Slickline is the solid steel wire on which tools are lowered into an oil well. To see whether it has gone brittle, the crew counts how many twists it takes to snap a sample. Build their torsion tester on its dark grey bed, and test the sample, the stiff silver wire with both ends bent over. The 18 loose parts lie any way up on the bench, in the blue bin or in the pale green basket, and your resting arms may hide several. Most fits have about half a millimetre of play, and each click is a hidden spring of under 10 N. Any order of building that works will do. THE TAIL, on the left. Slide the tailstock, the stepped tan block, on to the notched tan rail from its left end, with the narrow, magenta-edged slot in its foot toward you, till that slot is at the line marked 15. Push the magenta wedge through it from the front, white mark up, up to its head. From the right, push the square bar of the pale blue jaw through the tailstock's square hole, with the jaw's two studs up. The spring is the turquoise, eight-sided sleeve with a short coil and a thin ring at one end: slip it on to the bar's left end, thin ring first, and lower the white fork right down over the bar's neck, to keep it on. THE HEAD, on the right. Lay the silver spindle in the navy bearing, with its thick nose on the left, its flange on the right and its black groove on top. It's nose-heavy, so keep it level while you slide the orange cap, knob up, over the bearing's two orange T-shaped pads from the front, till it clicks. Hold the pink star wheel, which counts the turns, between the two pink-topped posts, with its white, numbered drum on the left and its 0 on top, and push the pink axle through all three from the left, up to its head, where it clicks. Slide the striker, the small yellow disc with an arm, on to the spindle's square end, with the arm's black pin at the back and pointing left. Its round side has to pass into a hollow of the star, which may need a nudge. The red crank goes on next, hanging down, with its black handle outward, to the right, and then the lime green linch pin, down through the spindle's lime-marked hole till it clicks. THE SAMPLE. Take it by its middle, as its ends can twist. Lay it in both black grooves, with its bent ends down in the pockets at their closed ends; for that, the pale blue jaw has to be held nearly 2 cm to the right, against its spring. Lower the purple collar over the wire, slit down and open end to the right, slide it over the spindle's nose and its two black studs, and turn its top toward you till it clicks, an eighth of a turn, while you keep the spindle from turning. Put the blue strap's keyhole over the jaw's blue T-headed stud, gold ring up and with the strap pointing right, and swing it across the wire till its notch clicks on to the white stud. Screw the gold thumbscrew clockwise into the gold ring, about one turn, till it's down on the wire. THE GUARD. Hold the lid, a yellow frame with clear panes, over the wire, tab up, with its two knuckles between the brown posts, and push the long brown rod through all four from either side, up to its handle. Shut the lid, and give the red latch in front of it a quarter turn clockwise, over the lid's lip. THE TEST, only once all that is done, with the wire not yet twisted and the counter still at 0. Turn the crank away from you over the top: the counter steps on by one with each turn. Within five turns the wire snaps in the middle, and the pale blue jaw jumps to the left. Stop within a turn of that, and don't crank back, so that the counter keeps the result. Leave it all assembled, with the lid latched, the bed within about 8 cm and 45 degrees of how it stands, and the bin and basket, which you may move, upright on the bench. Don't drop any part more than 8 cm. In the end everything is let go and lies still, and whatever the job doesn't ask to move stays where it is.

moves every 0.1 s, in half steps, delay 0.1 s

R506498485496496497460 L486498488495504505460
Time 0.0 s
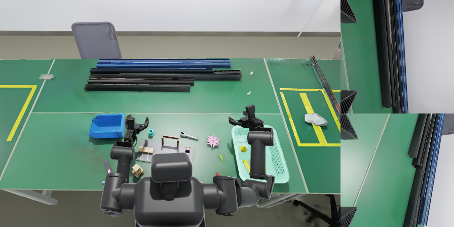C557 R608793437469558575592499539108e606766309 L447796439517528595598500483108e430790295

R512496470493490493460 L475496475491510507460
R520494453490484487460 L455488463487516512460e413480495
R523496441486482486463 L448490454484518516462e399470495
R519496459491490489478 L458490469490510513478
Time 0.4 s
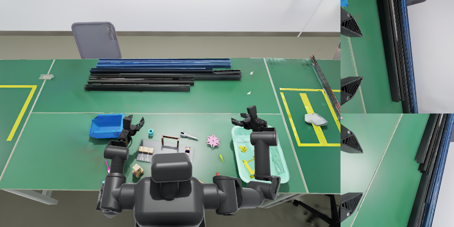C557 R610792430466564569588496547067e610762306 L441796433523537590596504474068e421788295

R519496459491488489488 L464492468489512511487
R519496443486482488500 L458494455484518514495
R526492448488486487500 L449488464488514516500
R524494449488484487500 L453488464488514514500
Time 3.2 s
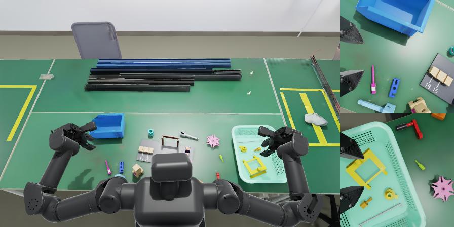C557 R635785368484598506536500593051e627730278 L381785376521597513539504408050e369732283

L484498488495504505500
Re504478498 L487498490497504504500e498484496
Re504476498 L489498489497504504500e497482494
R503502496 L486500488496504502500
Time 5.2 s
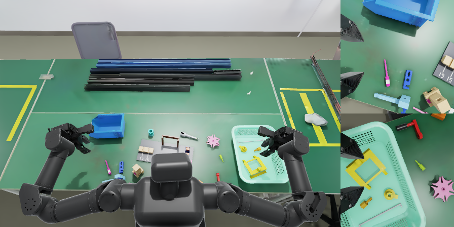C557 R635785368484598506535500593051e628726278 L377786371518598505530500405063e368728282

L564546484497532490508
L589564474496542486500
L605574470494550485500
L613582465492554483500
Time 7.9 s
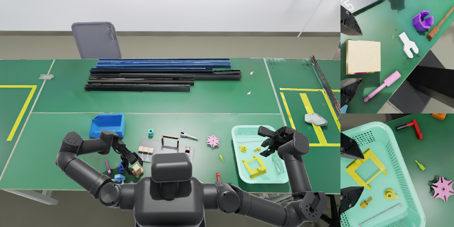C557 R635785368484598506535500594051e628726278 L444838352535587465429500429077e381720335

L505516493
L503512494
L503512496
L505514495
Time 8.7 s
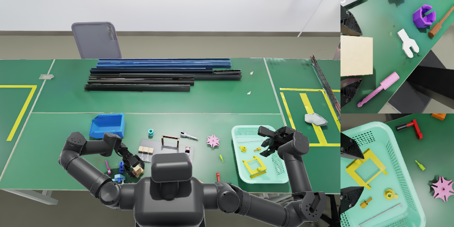C557 R635785368484598506535500594051e628726278 L446843350535587465429500430077e383723337

L500500500500498500460
L500500500500498500460
L500500498500500500460
L500500498500500500460
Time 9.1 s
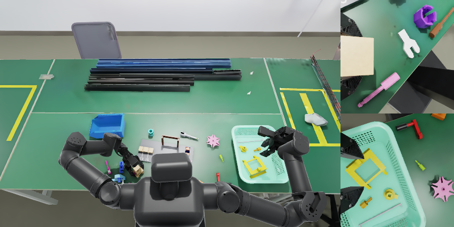C557 R635785368484598506535500594051e628726278 L446843350535587465429500429060e383723337

L500500498500500500460
L500500500500500500460
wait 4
L500482500
L500464500
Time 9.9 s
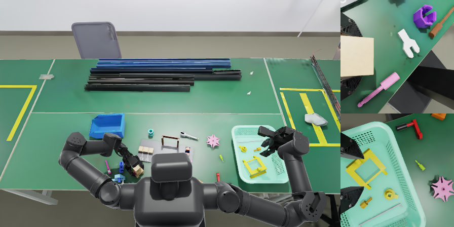C557 R635785368484598506535500594051e628726278 L446843349535587465429500429060e383722336

L498442514500494500490
L495428527500490500490
L486426566502476500490
L480428597504464499490
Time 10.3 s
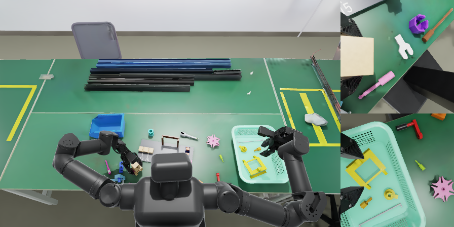C557 R635785368484598506535500594051e628726278 L445832352536587466434498425060e379718332

L471456623504454501490
L468480631504450501490
L467516621502456502490
L471540605502462502490e530516545
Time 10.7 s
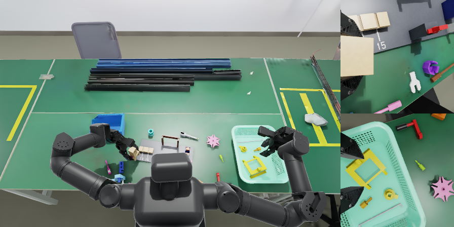C557 R635785368484598506535500594051e628726278 L440824376545587481461500408060e378716330

L479554573500470502490
L484554550500480502490
L494550531498486500490
L501542524500490500490
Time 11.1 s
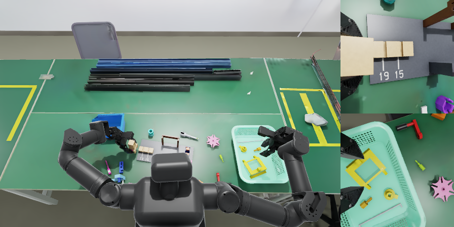C557 R635785368484598506535500594051e628726278 L436834390547588490479500402060e383720337

L508534513
L513528506500496500490
L511514505
L502504504
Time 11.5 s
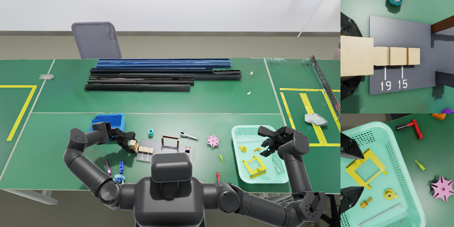C557 R635785368484598506535500594051e628726278 L437841393547588492483500401060e386724341

L501498504
hold
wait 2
L504496499
L504494499498500498490
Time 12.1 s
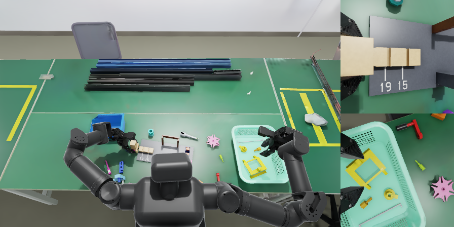C557 R635785368484598506535500594051e628726278 L437841393547588492484500401060e387725341

L502496502
hold
hold
hold
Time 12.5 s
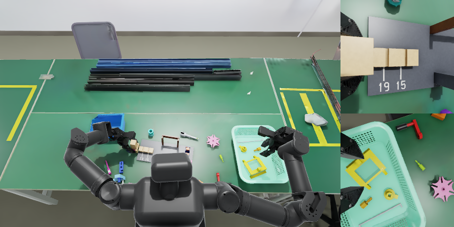C557 R635785368484598506535500594051e628726278 L438840393548587492484499401060e387725341

hold
L500500498
L502500498
L504500498
L504500499
L506498499
L508498501
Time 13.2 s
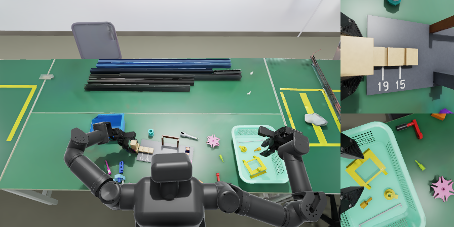C557 R635785368484598506535500594051e628726278 L438840392548587491484499401060e387725341

L508500501
L506500501
L504502499
L504502499
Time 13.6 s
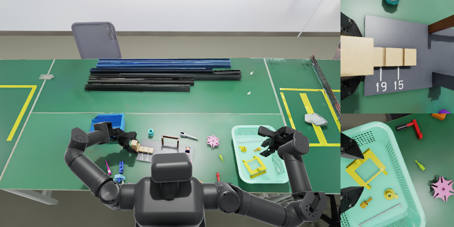C557 R635785368484598506535500594051e628726278 L439840392548587491484499401060e387725341

L508500499
L508500499
L510500497500502498490
L508500499
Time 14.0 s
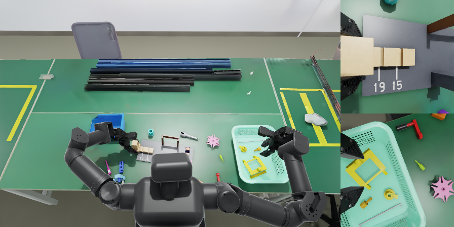C557 R635785368484598506535500594051e628726278 L441841392548587491483499401060e387725342

L508500499
L508498499
L510498497
L512498496
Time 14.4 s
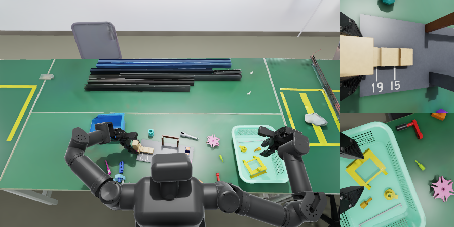C557 R635785368484598506535500594051e628726278 L442841392549587491483499401060e388725342

L514498496
L514498496
L516498496
L518498496
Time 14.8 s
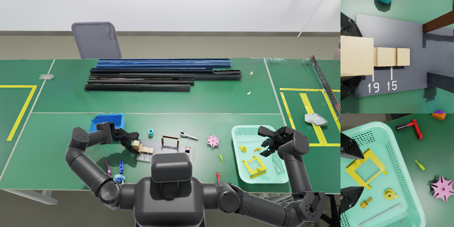C557 R635785368484598506535500594051e628726278 L444841392548587491483499401060e388725342

L518498496
L516498496
L518500496
L516500496
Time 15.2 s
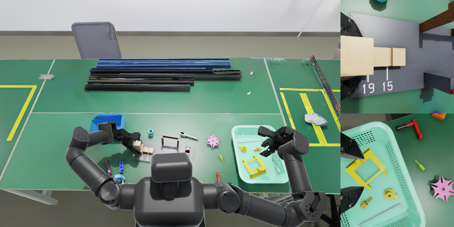C557 R635785368484598506535500594051e628726278 L446841391549587491483499401060e388724343

L516498496
L516498496
L516498496
L516498496
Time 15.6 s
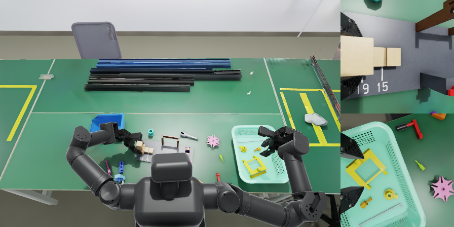C557 R635785368484598506535500594051e628726278 L449841391549587491483499401060e389724343

L518500496
L518498496
L516498496
L516498496
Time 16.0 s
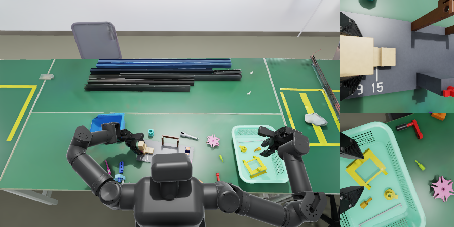C557 R635785368484598506535500594051e628726278 L452841390549587491483499401060e390724344

L516498496
L516498496
L518498498
L516498498
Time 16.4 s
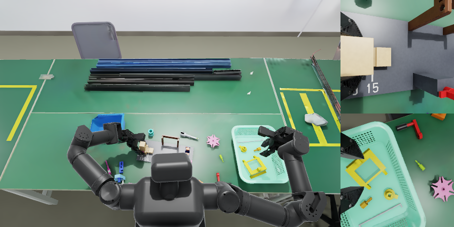C557 R635785368484598506535500594051e628726278 L454841390549587491483499401060e390724345

L516498496
L518498496
L516498496
L516498498
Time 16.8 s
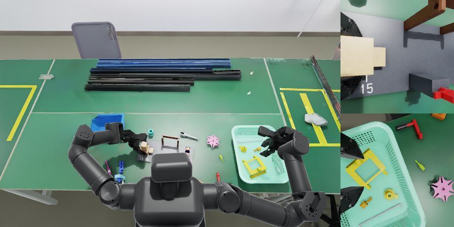C557 R635785368484598506535500594051e628726278 L457841390549587491483499401060e391724346

L518500498
L516498498
L516498496
L516498496
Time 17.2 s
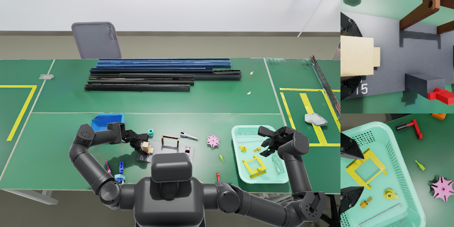C557 R635785368484598506535500594051e628726278 L459841389549587491483499401060e392724346

L516498498
L512500498
L510500499
L508500499
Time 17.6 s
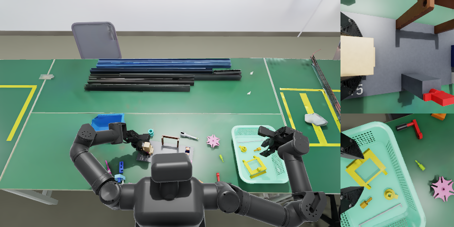C557 R635785368484598506535500594051e628726278 L461841389549587491483499401060e393724347

L508500499
L506500499
L506500499
L504500499
L504500499
hold
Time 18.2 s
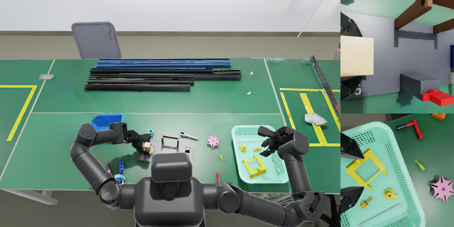C557 R635785368484598506535500594051e628726278 L462841389549587491483499401060e393724347

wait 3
L498500500
L496502501
L496502501500500500520
L496502501500500500520
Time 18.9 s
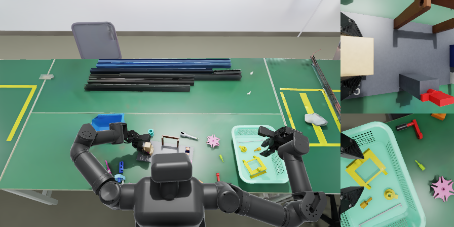C557 R635785368484598506535500594051e628726278 L463841389549587491483499401060e393724347

L496502501500500500518
L496502501500500502508
L496502501
hold
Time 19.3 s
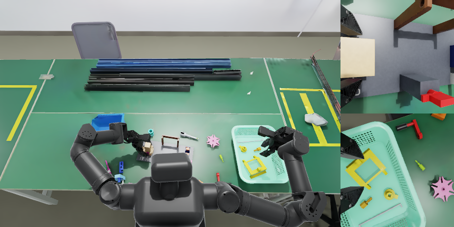C557 R635785368484598506535500594051e628726278 L462841389549587491483499401078e393724347

hold
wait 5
L490482501
L480464503
L465440509
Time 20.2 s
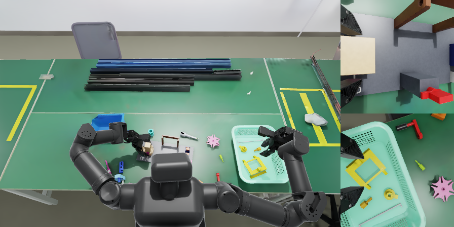C557 R635785368484598506535500594051e628726278 L461839389548587490482499402078e392722346

L457426510
L435428496507510505460
L416436476512522513460
L405466448519532522461
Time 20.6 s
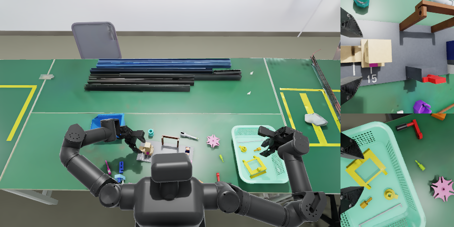C557 R635785368484598506535500594051e628726278 L450826387544589490477501403062e384715338

L403492432526542529480
L400506412524546531491
L400508410524548533500
L411508417524544529500
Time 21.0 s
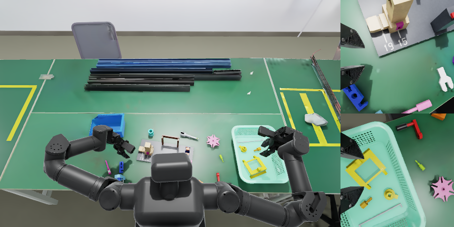C557 R635785368484598506535500594051e628726278 L428825373520598496446508416033e374712320

L424506425521540523500
L438506439519532520500
L451506450516526514500
L448504456518526514500e530580371
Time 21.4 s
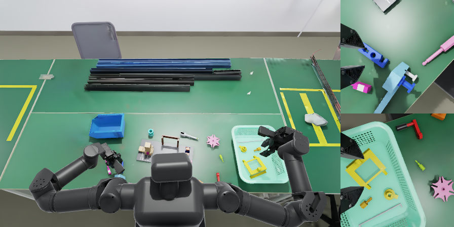C557 R635785368484598506535500594051e628726278 L411827358501600507423505437033e368729289

L437508452516526518500e532544387
L448512454512520515500
L461514465507516511500
L473520477505510507500
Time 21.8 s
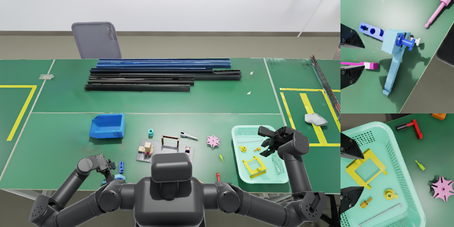C557 R635785368484598506535500594051e628726278 L400829351492598519412502452033e373739269

L482524486503506506500
L493516493
L499508494
hold
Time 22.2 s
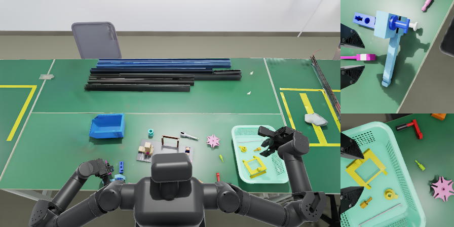C557 R635785368484598506535500594051e628726278 L397832348489597521410499456033e374739266

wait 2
L498514500
L498528502500498498500
L498532502
L497528504
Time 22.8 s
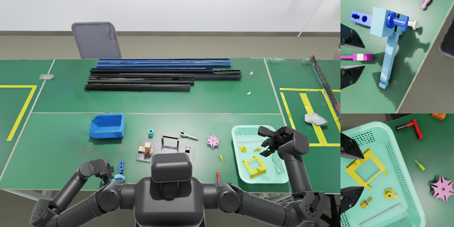C557 R635785368484598506535500594051e628726278 L397835349490597521410500455033e374739267

L497524504
L499520504
L500512502
L498510502
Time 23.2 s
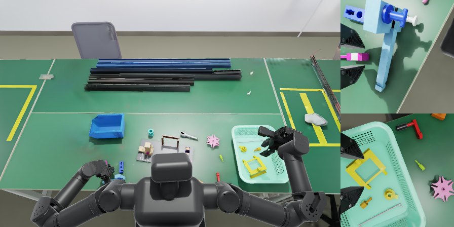C557 R635785368484598506535500594051e628726278 L397840349490597521411500455033e374740269

L497512504
L499514504
L498510502
L500506500
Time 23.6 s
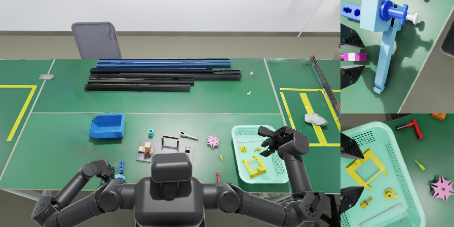C557 R635785368484598506535500594051e628726278 L396842350490597521411500455033e373740270

L500504500
L500504502
L498502502500500500467
L498500500500500500467
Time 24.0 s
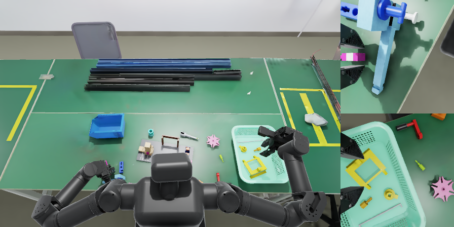C557 R635785368484598506535500594051e628726278 L396843350490597521411500455028e373741271

L500500500500500500477
L500500500500500500487
L500500500500500500487
L500500500500500500487
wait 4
L500480500
L500458500
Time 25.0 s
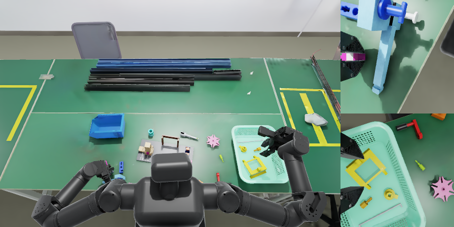C557 R635785368484598506535500594051e628726278 L396842350490597520411500455014e373740271

L521436503502506500490
L541424503502512500490
L575430504502524498490
L599440505502532498490
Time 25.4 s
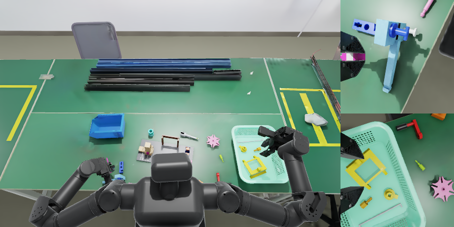C557 R635785368484598506535500594051e628726278 L402830350491597521408500461014e373738270

L612462506502536498490
L614480508502536498490
L599494503500532498490
L585500501500528500490
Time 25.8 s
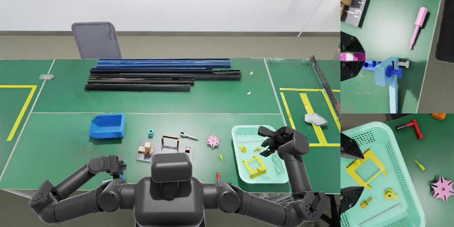C557 R635785368484598506535500594051e628726278 L423823352498597524401502483014e370731285

L585514499500528500490
L590526494500532500490e548386720
L591546486496532501490e570464681
L587554485496528499490
